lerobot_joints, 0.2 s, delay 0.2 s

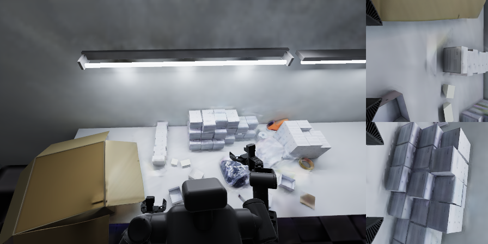R joints 3 -19 -20 -140 -3 76 37, 488 -323 245, 81 23 -54, 28 -96 0, 108. L joints 71 31 4 -150 30 22 25, 213 247 102, 74 -1 -67, 0 -100 1, 108. Camera -90 72 1263, 64 -2 -77, -3 -100 0
{"right_j1.pos": 2.6, "right_j2.pos": -18.7, "right_j3.pos": -20.2, "right_j4.pos": -139.9, "right_j5.pos": -2.5, "right_j6.pos": 76.2, "right_j7.pos": 36.9, "right_grip.pos": 100, "left_j1.pos": 71.3, "left_j2.pos": 31.0, "left_j3.pos": 4.3, "left_j4.pos": -150.1, "left_j5.pos": 29.5, "left_j6.pos": 21.9, "left_j7.pos": 25.4, "left_grip.pos": 100}

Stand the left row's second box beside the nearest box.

{"right_j1.pos": 2.6, "right_j2.pos": -18.7, "right_j3.pos": -20.2, "right_j4.pos": -139.9, "right_j5.pos": -2.5, "right_j6.pos": 76.2, "right_j7.pos": 36.9, "right_grip.pos": 100, "left_j1.pos": 52.6, "left_j2.pos": 31.4, "left_j3.pos": 5.6, "left_j4.pos": -149.3, "left_j5.pos": 39.6, "left_j6.pos": 37.9, "left_j7.pos": 28.6, "left_grip.pos": 100}
